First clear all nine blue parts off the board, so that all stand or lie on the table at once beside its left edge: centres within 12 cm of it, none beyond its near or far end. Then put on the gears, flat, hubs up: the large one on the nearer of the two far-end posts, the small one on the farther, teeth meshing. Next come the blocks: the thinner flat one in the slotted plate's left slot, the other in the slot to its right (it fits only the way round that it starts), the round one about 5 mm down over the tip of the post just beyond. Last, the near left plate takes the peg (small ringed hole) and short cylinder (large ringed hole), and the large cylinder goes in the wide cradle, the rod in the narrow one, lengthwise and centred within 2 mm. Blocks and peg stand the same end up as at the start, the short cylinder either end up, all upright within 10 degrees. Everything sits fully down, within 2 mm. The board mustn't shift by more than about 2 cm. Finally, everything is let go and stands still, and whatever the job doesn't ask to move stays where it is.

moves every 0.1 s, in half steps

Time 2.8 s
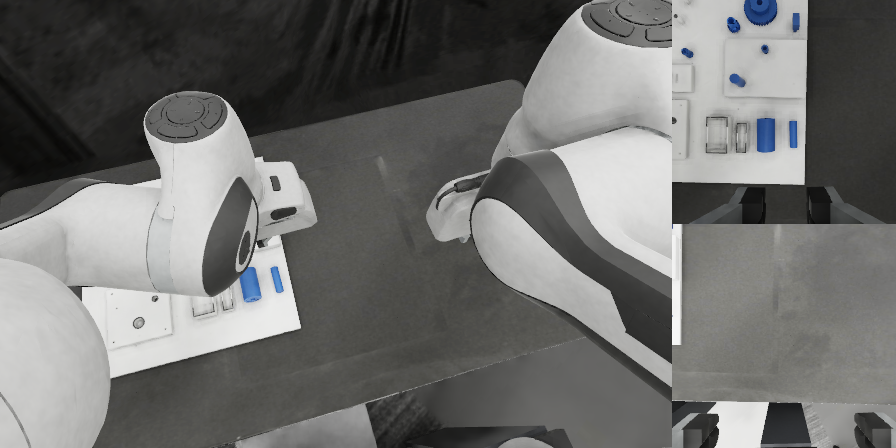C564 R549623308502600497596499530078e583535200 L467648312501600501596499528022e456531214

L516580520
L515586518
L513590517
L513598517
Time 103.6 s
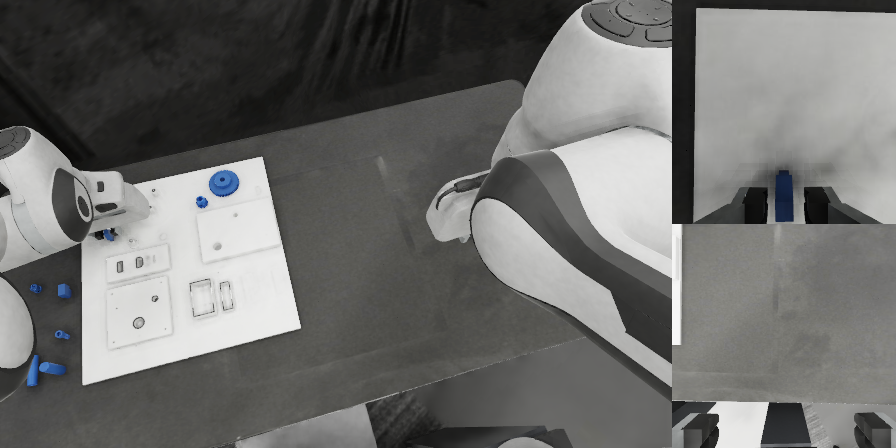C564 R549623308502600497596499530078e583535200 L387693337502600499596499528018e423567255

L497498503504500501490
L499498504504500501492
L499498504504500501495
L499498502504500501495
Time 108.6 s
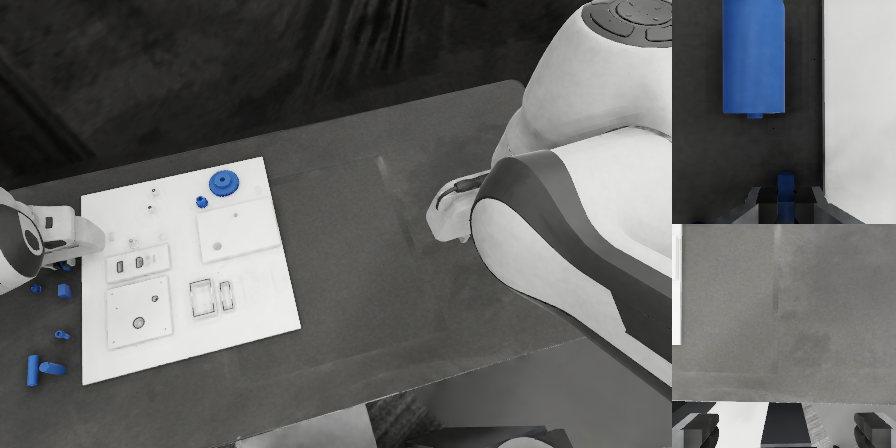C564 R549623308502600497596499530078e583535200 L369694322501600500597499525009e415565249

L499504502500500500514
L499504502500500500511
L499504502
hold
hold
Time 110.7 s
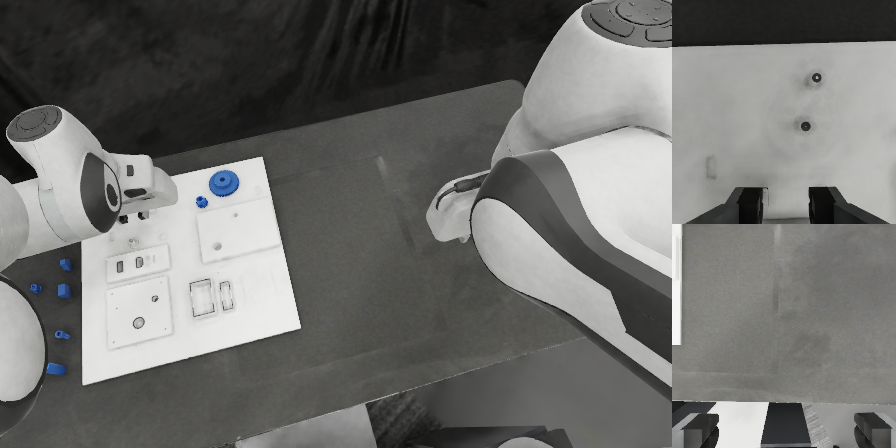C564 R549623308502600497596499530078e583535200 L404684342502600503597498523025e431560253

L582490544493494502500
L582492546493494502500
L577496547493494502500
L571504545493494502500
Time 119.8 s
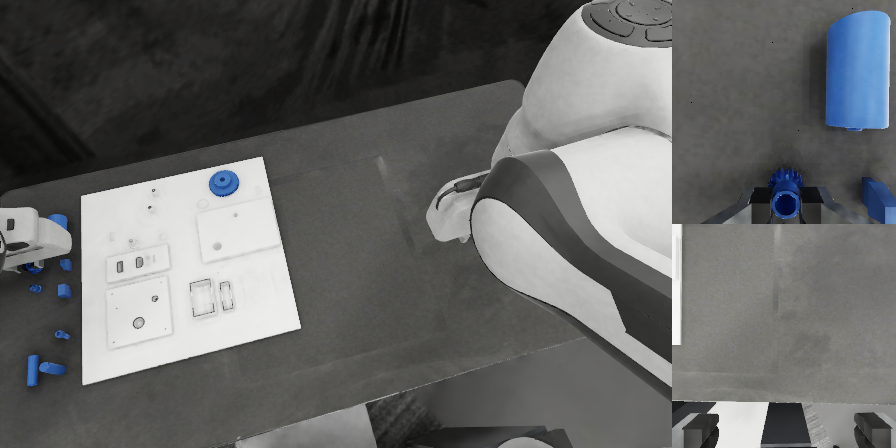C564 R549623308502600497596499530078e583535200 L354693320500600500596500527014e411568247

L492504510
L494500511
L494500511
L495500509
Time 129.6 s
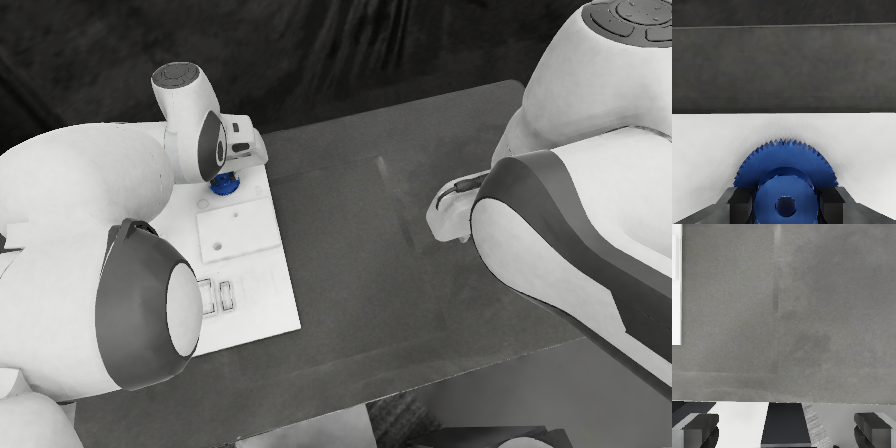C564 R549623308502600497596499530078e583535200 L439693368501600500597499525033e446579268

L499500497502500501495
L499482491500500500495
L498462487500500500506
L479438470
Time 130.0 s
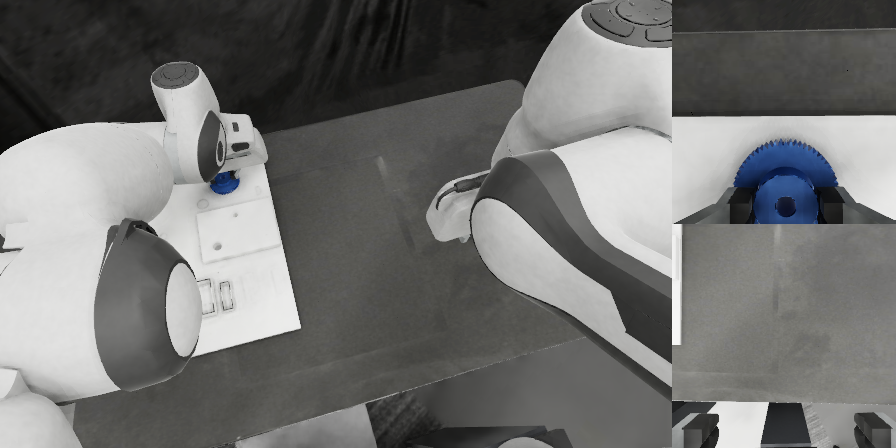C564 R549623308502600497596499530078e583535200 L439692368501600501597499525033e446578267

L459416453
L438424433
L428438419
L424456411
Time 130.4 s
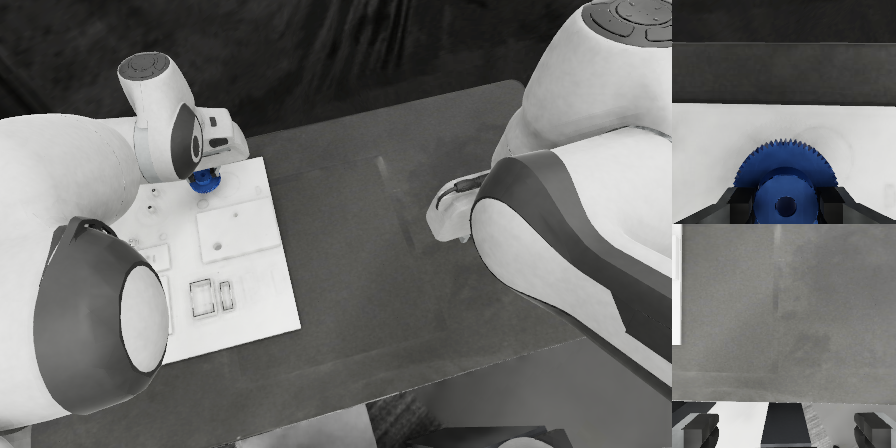C564 R549623308502600497596499530078e583535200 L431683363500600501596499528033e443569262

L448474428
L452484429498506499500
L453488427499506497500
L444490422499506497500
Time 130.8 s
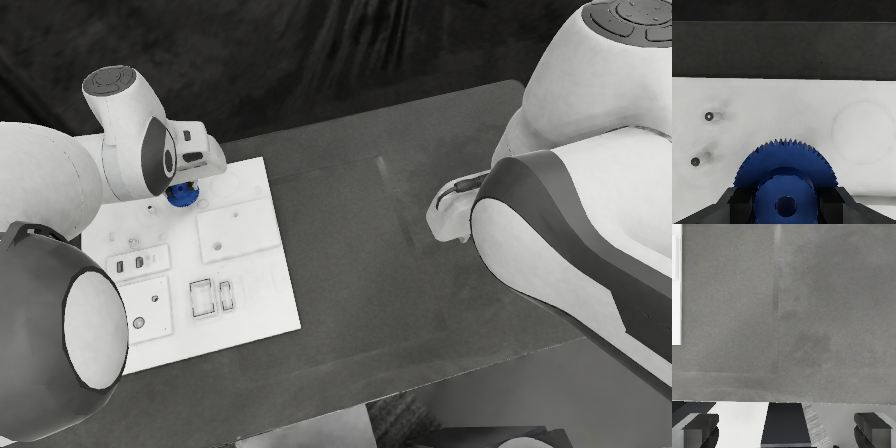C564 R549623308502600497596499530078e583535200 L422682354500600501596500528033e439564258

L454490436499506497500
L448488434
L447486432
L441486425
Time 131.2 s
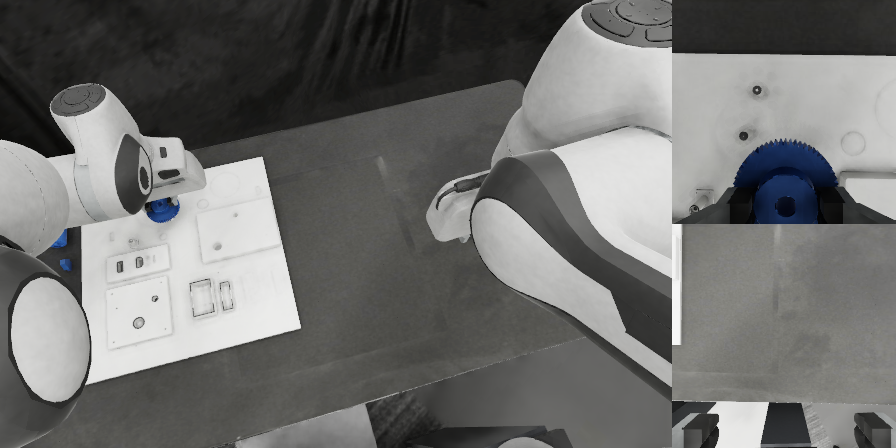C564 R549623308502600497596499530078e583535200 L413682346500600500596500527033e436560254

L453486438
L448486434
L447486432
L441488425
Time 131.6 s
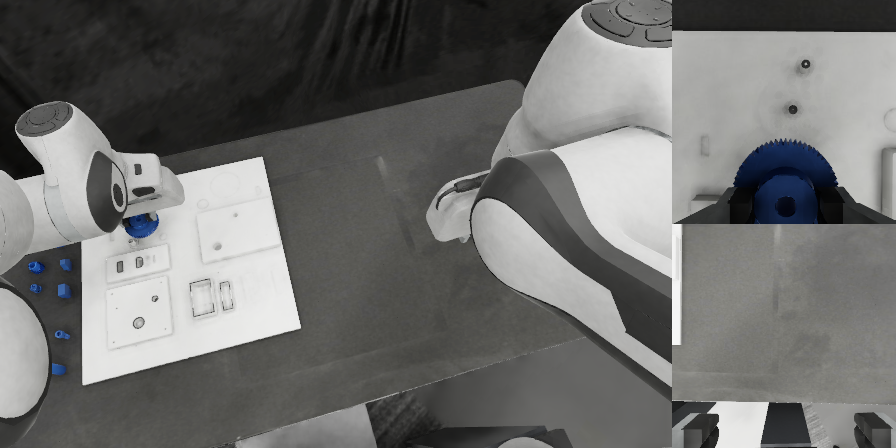C564 R549623308502600497596499530078e583535200 L405682338500600500596500527033e433557251

L453488438
L450488435
L448488434
L442488428
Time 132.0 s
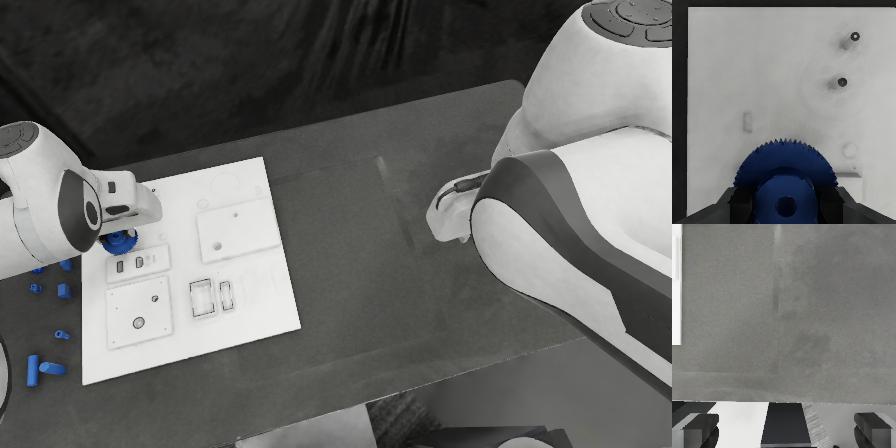C564 R549623308502600497596499530078e583535200 L396682330500600500596500527033e430555247

L453488440
L449488437
L448488436
L441488430
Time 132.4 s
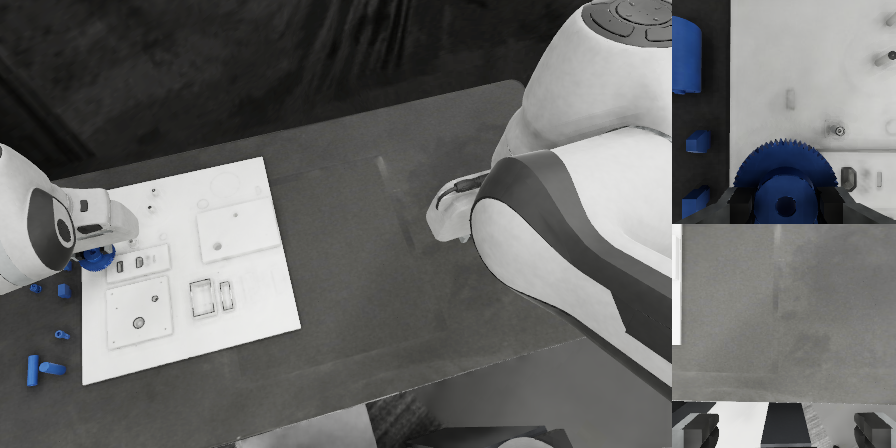C564 R549623308502600497596499530078e583535200 L388682322500600500596500527033e427553244

L454490442
L451490439
L449490437
L441490430
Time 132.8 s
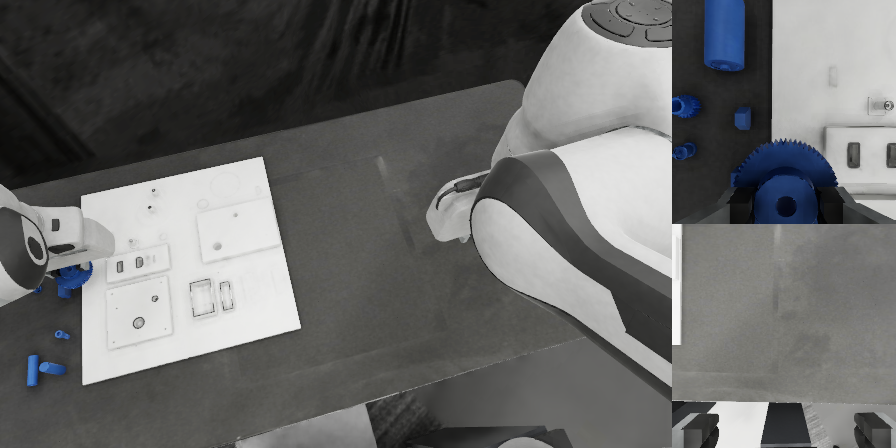C564 R549623308502600497596499530078e583535200 L379682314500600500596500527033e424552241

L454490442
L451492439
L449496439
L443500432
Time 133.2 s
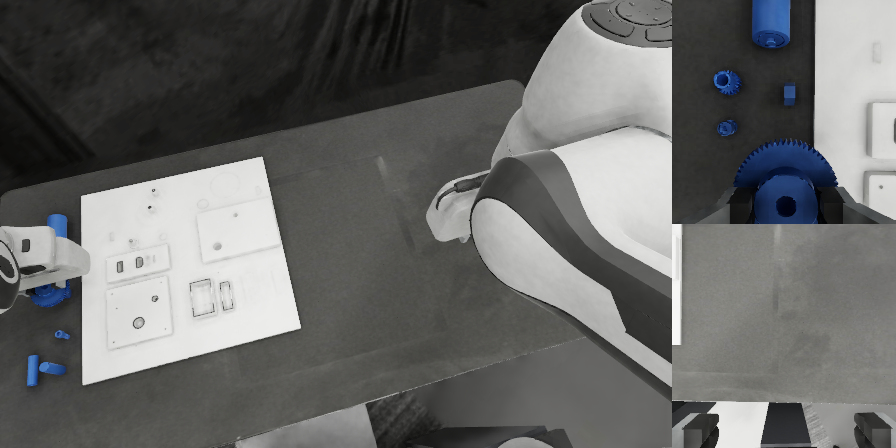C564 R549623308502600497596499530078e583535200 L371682305500600500596500527033e420551237

L443512432
L449520439
L460524451
L473524468
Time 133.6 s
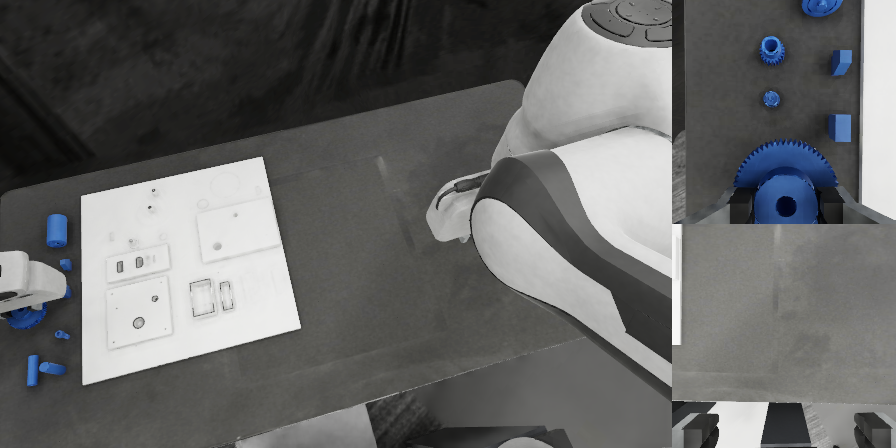C564 R549623308502600497596499530078e583535200 L363684297500600500596500527033e417551235

L485530482
L492532491
L496534494
L495532496
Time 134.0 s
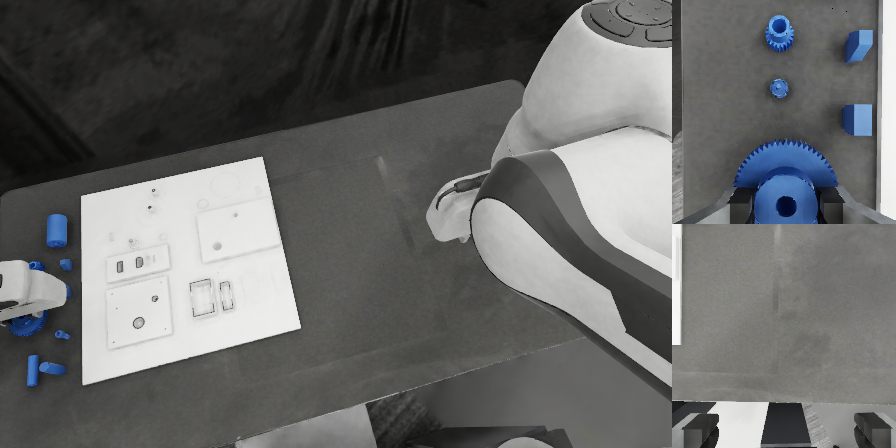C564 R549623308502600497596499530078e583535200 L362688295501600500596500527033e415553236

L492528497
L492520497
L490520499
L489520501
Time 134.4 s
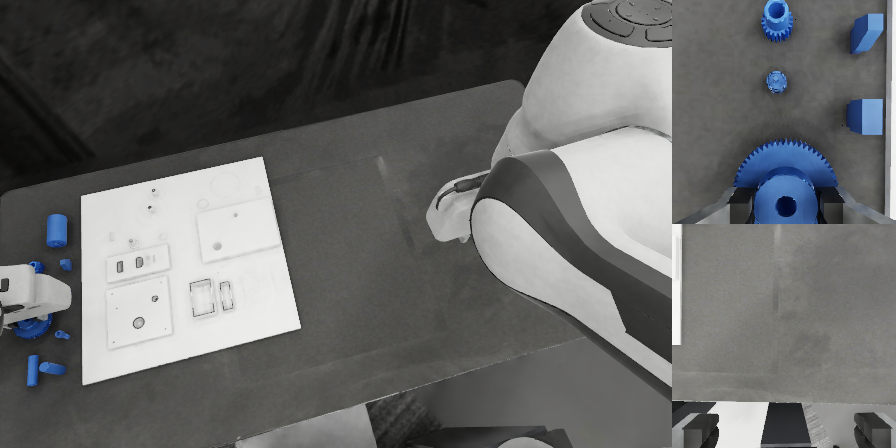C564 R549623308502600497596499530078e583535200 L362691294501600500596499527033e414554237

L489520501
L489516501
L489512503
L489508503
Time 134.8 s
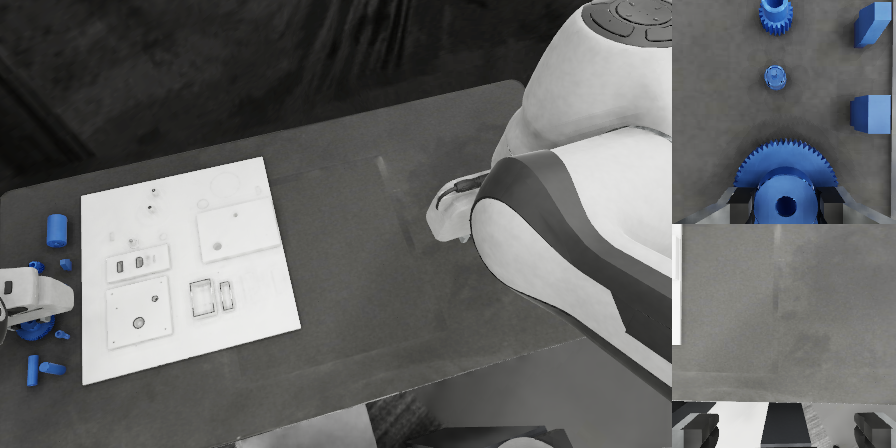C564 R549623308502600497596499530078e583535200 L363693294501600500596499527033e413555237

L488506504
L488504504
L489504503
L491504501
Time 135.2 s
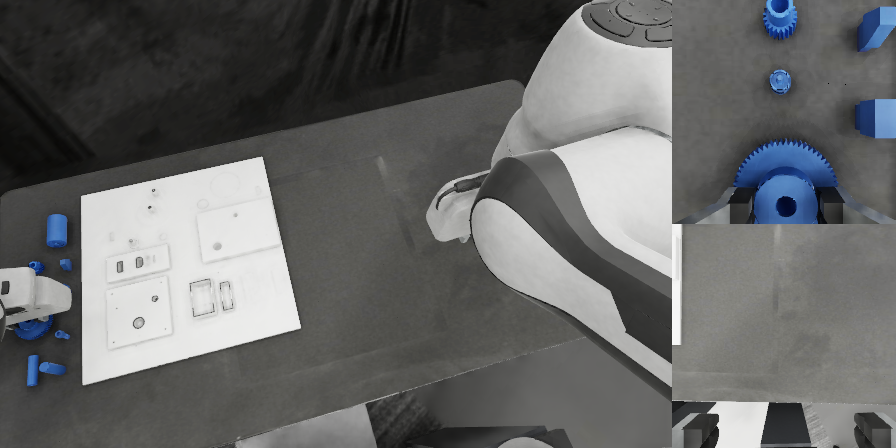C564 R549623308502600497596499530078e583535200 L361693295501600501597499526033e413556238

L496504501
hold
hold
hold
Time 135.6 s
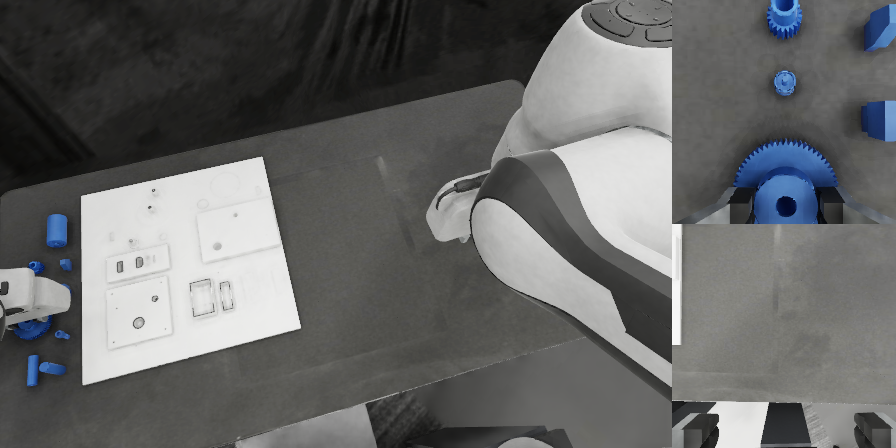C564 R549623308502600497596499530078e583535200 L361694295501600501597499525033e413557238

L503496499
L503496499
L503496499
L504496499
L504496499
L503496499
L503496499
L503496499
L501496498
L500500500
L498504499
L498508499
L498512499
L498514499
L500516500
L500514500
L501514498
L500512500502500501514
L500512500501500503513
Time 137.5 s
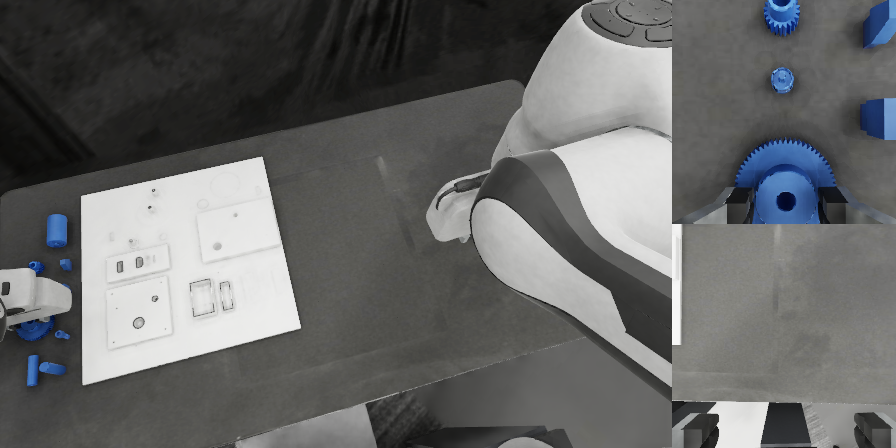C564 R549623308502600497596499530078e583535200 L361694294502600500597498525041e413557238

L500512500501500503510
L499510502
L497506501
L497502503
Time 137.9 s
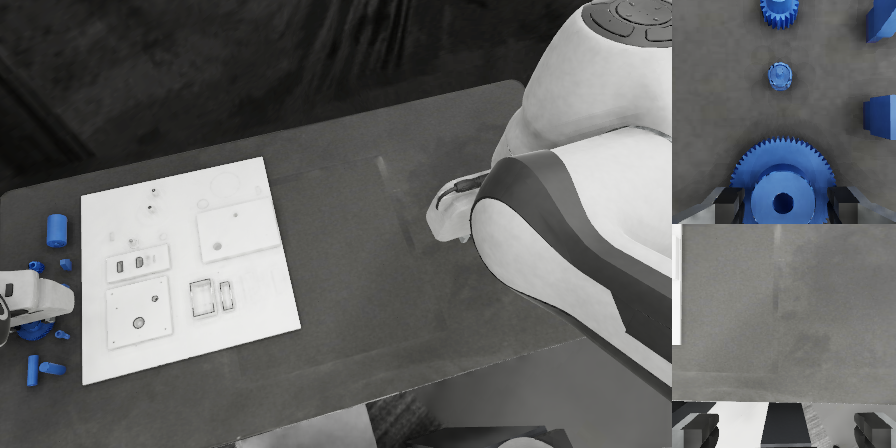C564 R549623308502600497596499530078e583535200 L361695294501600500597499525046e412558239

L498486499
L501468498
L501466498
L502464501
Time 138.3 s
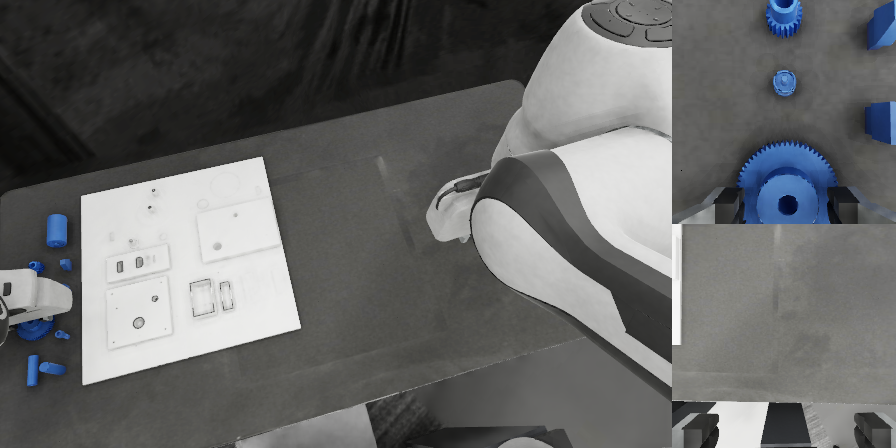C564 R549623308502600497596499530078e583535200 L360694295500600501597499525046e413557239

L503470497
L506476494
L509482492
L509484491
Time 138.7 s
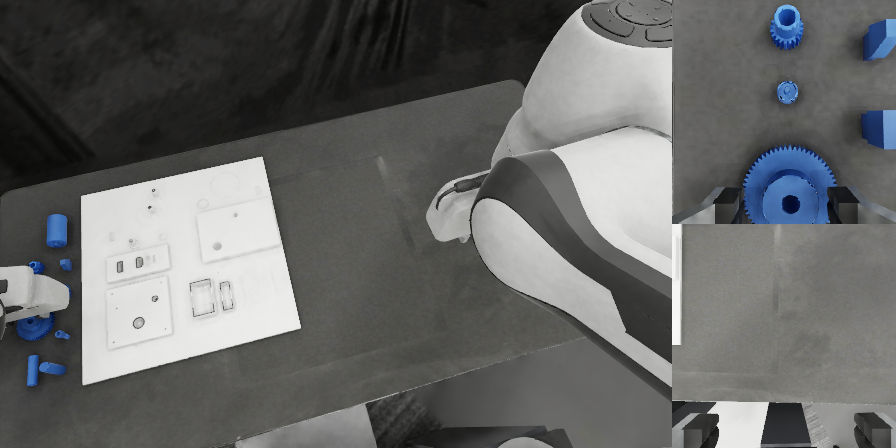C564 R549623308502600497596499530078e583535200 L360693296499600502597500525046e413556238

L509484491
L509484491
L509486491
L508488490
L507492492
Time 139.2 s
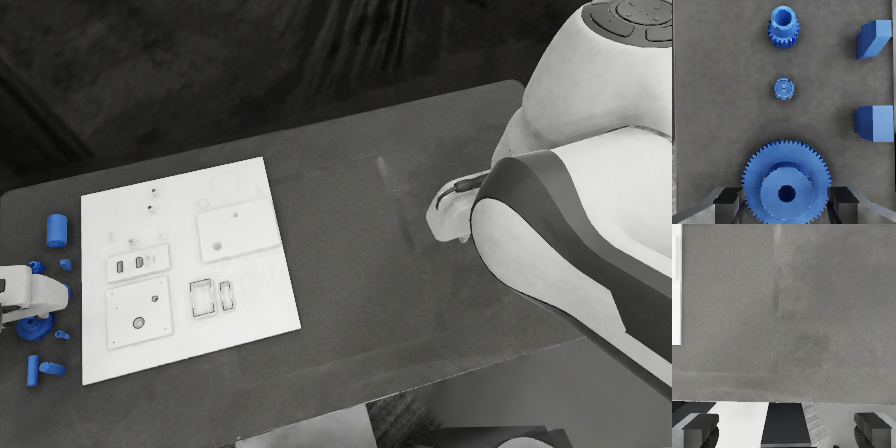C564 R549623308502600497596499530078e583535200 L361691295500600501597499525046e414555237

L504496495
hold
hold
L499504502
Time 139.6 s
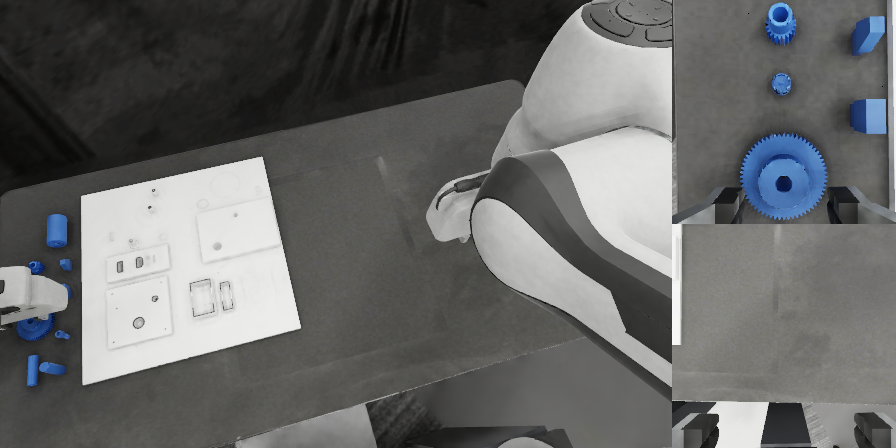C564 R549623308502600497596499530078e583535200 L361690294501600501597499525046e414554237

L497504501
L497504501
L497504501
L497504501
L497504501
L497504501
L497504503
L496510505
L496516507
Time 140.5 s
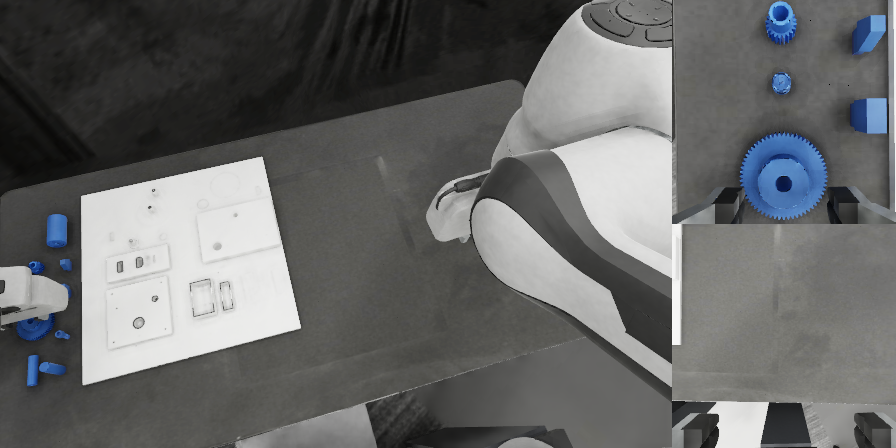C564 R549623308502600497596499530078e583535200 L361691294501600501597499525046e414554237

L493518508
L493522508
L492522510
L492520512
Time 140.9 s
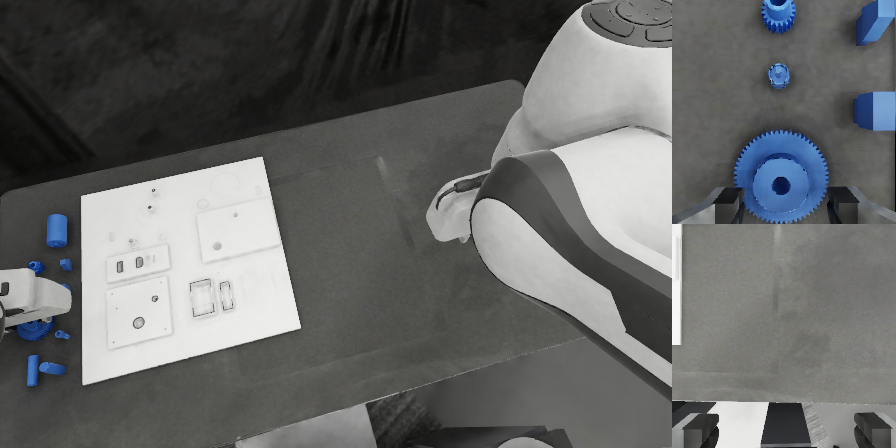C564 R549623308502600497596499530078e583535200 L362693294502600499597499525046e414556238

L492518512
L492516512
L492512512
L492510512
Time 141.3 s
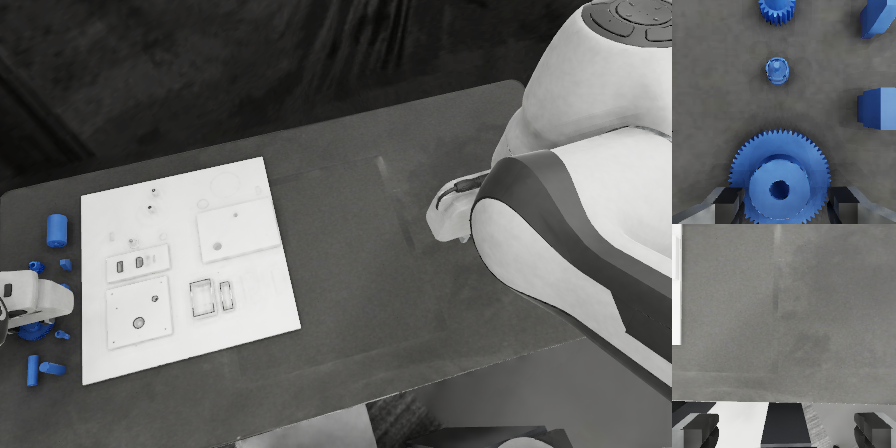C564 R549623308502600497596499530078e583535200 L362694293502600499597498525046e413556238

L490508511
L489506513
L489506513
L489506513
L492506510
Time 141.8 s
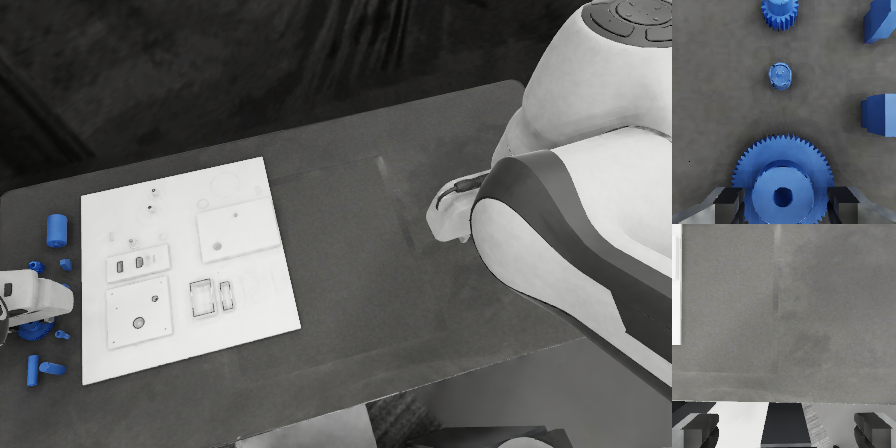C564 R549623308502600497596499530078e583535200 L361695294501600500597499525046e413557239

L496506507
L499504504
hold
hold
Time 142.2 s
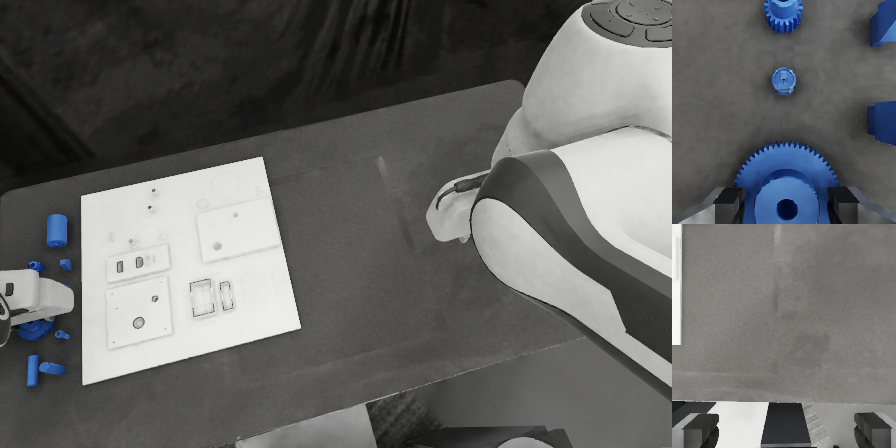C564 R549623308502600497596499530078e583535200 L361696295500600501597499525046e412558239

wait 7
L503496499501500498495
L503496499501500498495
L501496498501500498491
L501496498501500498491
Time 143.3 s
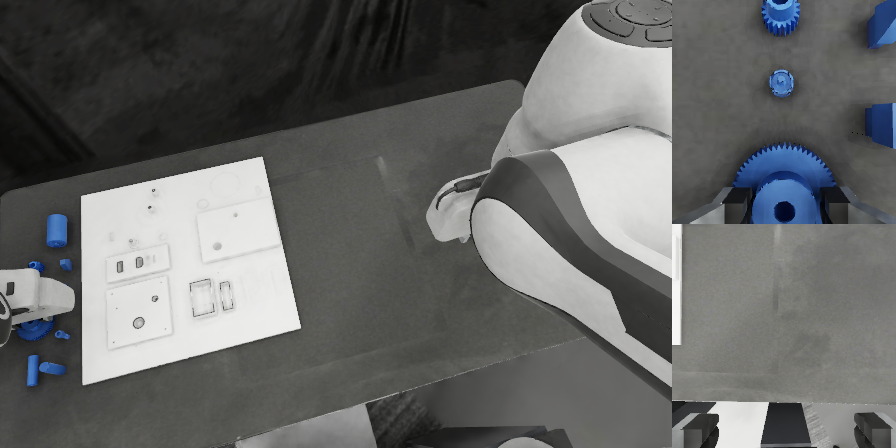C564 R549623308502600497596499530078e583535200 L361695295500600501597499525035e412558239

L499496497501500498495
L499496497500500500491
L499496497500500500495
L501498498500500500495
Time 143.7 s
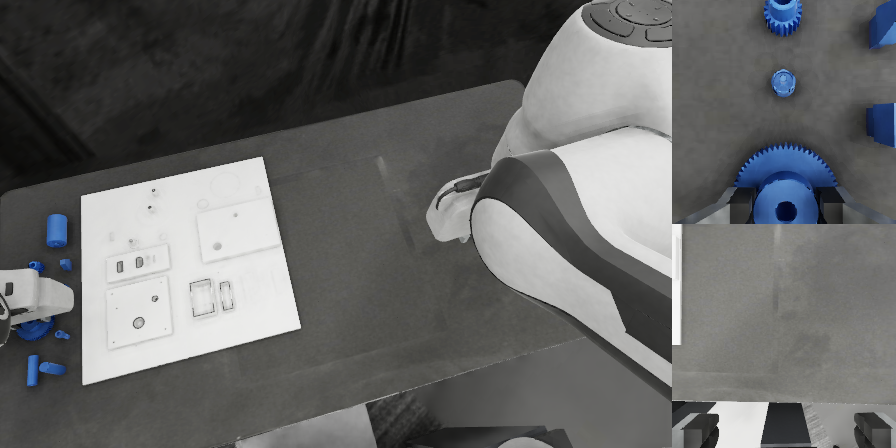C564 R549623308502600497596499530078e583535200 L361695295501600501597499525033e412558239

L503480497498500499495
L506464496498500499506
L519438513
L533418528
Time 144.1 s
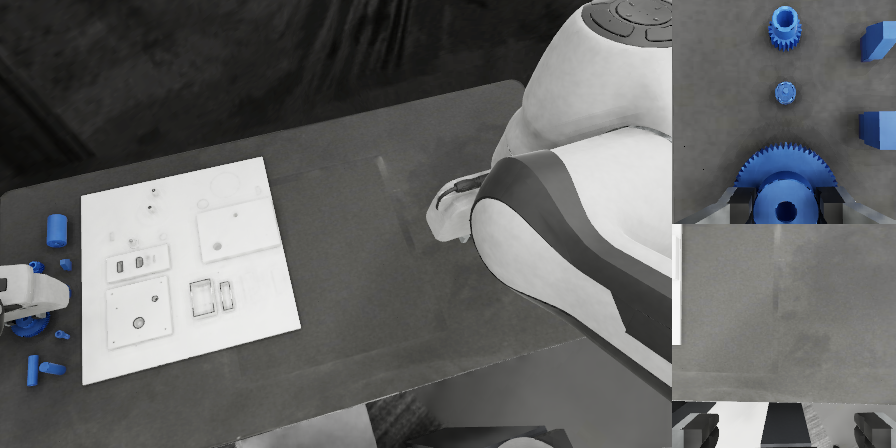C564 R549623308502600497596499530078e583535200 L360691297500600502597499525033e414556238

L549426548
L564440561
L570460568
L552482547
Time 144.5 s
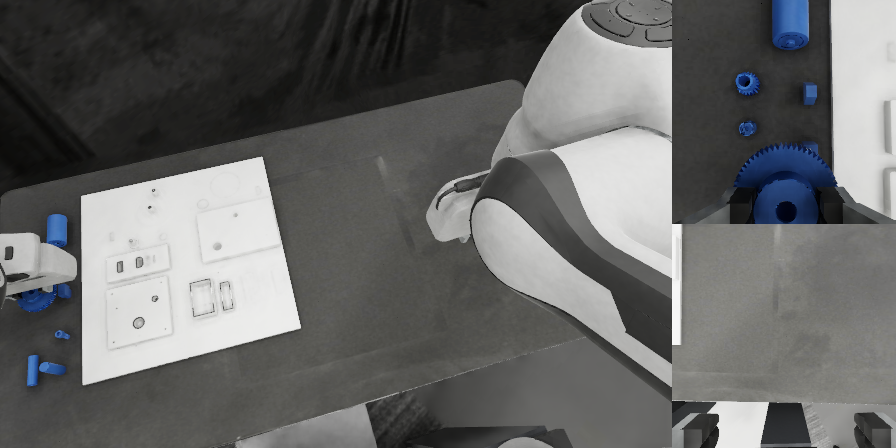C564 R549623308502600497596499530078e583535200 L368681306501600502597499525033e420551237

L547494549
L543500554
L549502567
L539506555
